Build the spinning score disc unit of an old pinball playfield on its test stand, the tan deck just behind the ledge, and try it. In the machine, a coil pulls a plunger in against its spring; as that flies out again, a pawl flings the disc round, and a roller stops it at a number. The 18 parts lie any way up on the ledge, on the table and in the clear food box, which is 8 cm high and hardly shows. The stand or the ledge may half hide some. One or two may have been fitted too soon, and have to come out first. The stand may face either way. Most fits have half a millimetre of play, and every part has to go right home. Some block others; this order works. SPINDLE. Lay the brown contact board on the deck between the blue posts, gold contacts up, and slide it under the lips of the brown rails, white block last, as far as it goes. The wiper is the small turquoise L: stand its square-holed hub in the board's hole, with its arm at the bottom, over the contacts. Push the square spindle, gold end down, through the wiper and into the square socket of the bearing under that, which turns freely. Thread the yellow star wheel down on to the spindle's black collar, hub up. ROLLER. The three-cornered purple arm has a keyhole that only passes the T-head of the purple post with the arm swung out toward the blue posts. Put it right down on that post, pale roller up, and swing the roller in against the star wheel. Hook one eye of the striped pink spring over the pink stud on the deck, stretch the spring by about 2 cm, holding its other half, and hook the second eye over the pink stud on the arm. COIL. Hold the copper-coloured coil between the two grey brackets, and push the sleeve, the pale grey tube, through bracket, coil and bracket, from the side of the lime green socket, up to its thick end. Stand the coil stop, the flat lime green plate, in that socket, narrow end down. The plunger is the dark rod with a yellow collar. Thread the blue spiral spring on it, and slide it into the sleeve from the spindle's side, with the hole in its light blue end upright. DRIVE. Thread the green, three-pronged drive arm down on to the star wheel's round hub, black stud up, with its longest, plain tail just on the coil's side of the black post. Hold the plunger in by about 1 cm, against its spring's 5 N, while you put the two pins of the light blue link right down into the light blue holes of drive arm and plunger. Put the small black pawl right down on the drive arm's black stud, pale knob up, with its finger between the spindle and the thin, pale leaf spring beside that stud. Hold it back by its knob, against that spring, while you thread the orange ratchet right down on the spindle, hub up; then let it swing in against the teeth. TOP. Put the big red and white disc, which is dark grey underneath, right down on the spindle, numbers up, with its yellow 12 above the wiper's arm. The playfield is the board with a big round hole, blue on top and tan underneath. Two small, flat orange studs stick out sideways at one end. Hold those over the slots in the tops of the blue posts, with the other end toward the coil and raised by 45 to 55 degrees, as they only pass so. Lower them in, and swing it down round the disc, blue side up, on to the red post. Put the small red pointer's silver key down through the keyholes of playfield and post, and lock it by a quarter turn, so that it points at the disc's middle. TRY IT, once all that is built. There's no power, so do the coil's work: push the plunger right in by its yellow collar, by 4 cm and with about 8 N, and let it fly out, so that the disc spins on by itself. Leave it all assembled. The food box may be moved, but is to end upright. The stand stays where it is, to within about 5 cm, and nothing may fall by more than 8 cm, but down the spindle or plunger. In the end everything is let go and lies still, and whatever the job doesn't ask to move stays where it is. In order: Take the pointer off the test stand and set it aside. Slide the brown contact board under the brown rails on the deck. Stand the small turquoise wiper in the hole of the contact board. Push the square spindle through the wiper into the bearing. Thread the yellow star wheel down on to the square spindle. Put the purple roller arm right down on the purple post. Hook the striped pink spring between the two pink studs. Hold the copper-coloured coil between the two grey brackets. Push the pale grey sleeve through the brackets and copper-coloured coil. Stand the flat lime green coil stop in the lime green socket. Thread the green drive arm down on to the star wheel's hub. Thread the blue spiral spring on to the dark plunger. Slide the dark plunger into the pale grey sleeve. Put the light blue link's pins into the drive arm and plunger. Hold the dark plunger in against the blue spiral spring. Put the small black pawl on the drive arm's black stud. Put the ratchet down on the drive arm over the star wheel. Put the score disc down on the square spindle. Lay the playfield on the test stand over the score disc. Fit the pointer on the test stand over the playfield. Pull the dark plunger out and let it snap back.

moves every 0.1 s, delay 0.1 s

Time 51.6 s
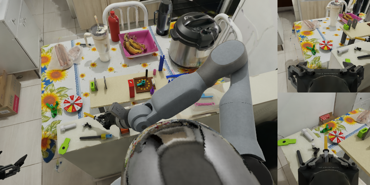C558 R452702343431566530535494593010e578611352 L383684300512561578599498486102e421646165

R503476523518488490491
R505474527519488488491
R507476526518487487491
R509477528518487488491e501465485
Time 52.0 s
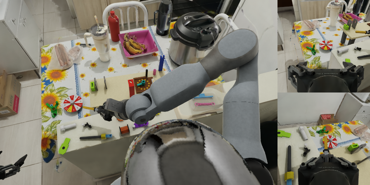C558 R453694351435568534517469594010e577598348 L383684300512561578599498486102e421646165

R511479529518488488491e500465483
R513481529517488487491
R514481529517487486491
R517483530517487486491
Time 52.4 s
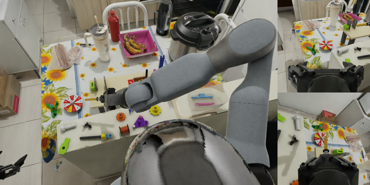C558 R457686361440569539492446584010e577584341 L383684300512561578599498486102e421646165

R518485530517487486491e491461473
R520487530516488485491e489463473
R521486530516487485491
R522488529515487485491
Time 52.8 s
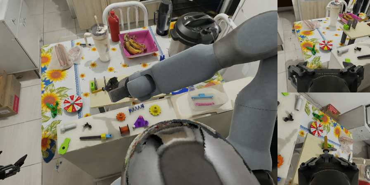C558 R464680372445571545464432564010e575571332 L383684300512561578599498486102e421646165

R523490528515487484491
R524491527514487484491
R525492527514487484491e502491489
R527494527514487484491e506496494
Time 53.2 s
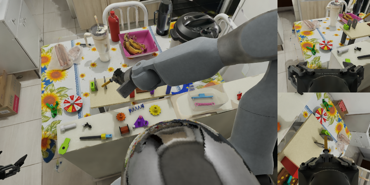C558 R474676384452572550435433535010e573562324 L383684300512561578599498486102e421646165

R527496525512488484491
R528498524512488483491
R528498524513487483491e504497495
R531501522512487483491e511501500
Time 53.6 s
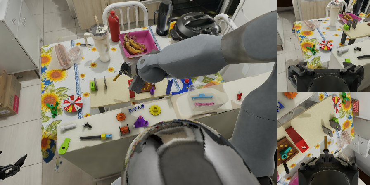C558 R483675392458572555418444511010e573560321 L383684300512561578599498486102e421646165

R532503520510487483491
R533507516510487482491
R534507515511487482491e505500499
R534513506510487481491e509503502
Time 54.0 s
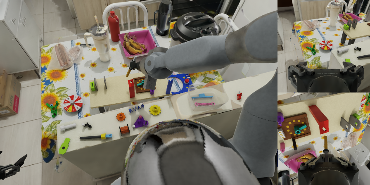C558 R496677401465571561407470481010e574559319 L383684300512561578599498486102e421646165

R533518499508488482491
R526519492507489484491
R520516490506491486491e502502503
R512511490504494490491e511507507
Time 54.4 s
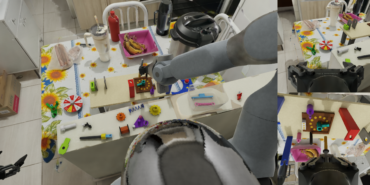C558 R506682400470571564407492465010e574559319 L383684300512561578599498486102e421646165

R506509491502497495491
R502504495501498497491
R502503498e503502502
R502501500e504502502
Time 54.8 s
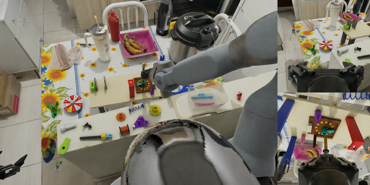C558 R508685398472571565408500460010e576560321 L383684300512561578599498486102e421646165

hold
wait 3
R501502501
R501504501
R501505502e512510509
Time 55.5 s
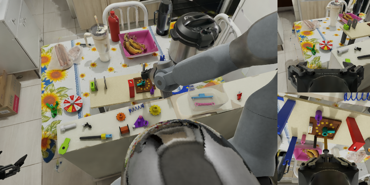C558 R508685397472571565408500461010e578561322 L383684300512561578599498486102e421646165

R501505502e515511510
R500505501
R499505501499500501491
R499504502
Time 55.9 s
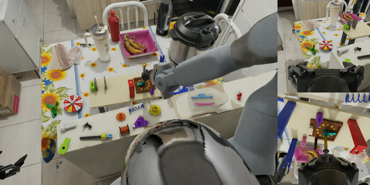C558 R509688398473572564408500461010e581564325 L383684300512561578599498486102e421646165

R499504501
R500504501e509509508
R500504501e510511508
R499506500
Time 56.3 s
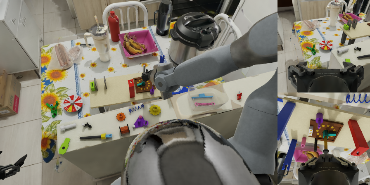C558 R509690398472572564408500461010e582566327 L383684300512561578599498486102e421646165

R499505500
R499504501
R499504501
R499505501e504508507
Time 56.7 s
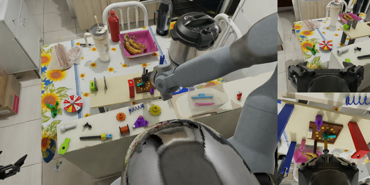C558 R508692398472572564408499461010e583568328 L383684300512561578599498486102e421646165

R500505501e506509507
R499505501
R499504501
R499503501
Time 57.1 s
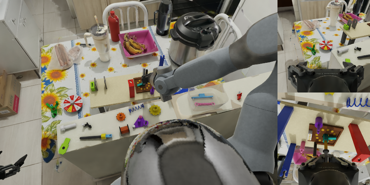C558 R509694397472572564408500461010e584571330 L383684300512561578599498486102e421646165

R499504501
R499505501
R500505501
R500504502e504507505
